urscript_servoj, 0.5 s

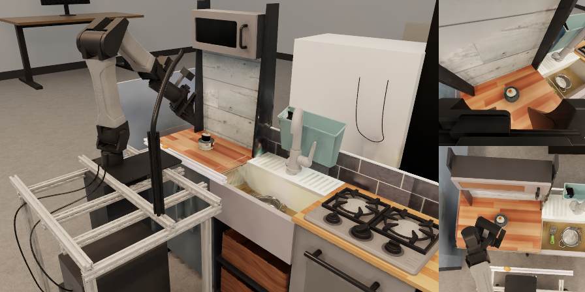R joints 23 86 46 -11 36 35, 345 63 223, 70 -34 -63, -42 -91 2, 74. Camera -437 -950 679, 62 67 -40, 74 -68 0
servoj([0.4095, 1.5017, 0.7974, -0.1869, 0.6289, 0.6067])
rq_move(0)

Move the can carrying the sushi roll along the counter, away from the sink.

halt
